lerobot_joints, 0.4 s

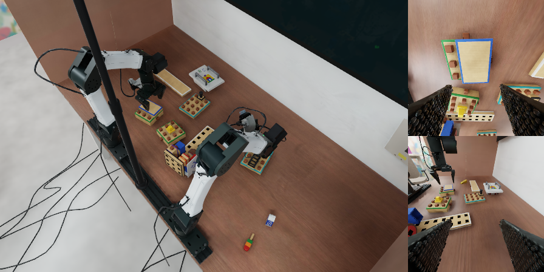R joints 0 115 70 -18 -75 -63, 401 -87 145, 12 96 -24, 99 -12 2, 83. L joints 9 87 56 -59 1 -95, 242 281 95, 2 -3 -100, 97 22 1, 83. Camera -168 -549 1070, 38 44 -81, 76 -65 0
{"right_j1.pos": -0.3, "right_j2.pos": 114.8, "right_j3.pos": 69.8, "right_j4.pos": -18.5, "right_j5.pos": -75.0, "right_j6.pos": -63.4, "right_grip.pos": 91, "left_j1.pos": 8.7, "left_j2.pos": 86.6, "left_j3.pos": 56.1, "left_j4.pos": -59.3, "left_j5.pos": 1.5, "left_j6.pos": -94.6, "left_grip.pos": 91}

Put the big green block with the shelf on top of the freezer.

{"right_j1.pos": -0.3, "right_j2.pos": 114.8, "right_j3.pos": 69.8, "right_j4.pos": -18.5, "right_j5.pos": -75.0, "right_j6.pos": -63.4, "right_grip.pos": 92, "left_j1.pos": 8.8, "left_j2.pos": 86.9, "left_j3.pos": 55.2, "left_j4.pos": -59.0, "left_j5.pos": -0.5, "left_j6.pos": -96.0, "left_grip.pos": 91}
